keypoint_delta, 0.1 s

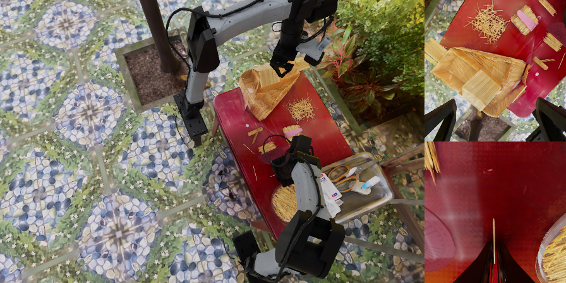R 260 863 93, -1 100 -1, 37 -1 -93, 9. L 243 625 426, 21 97 -12, -46 -1 -89, 88. Camera 876, 0 97 25, 100 0 0

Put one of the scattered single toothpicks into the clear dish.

R500510499501500490494500507 L500500500498500496502500504
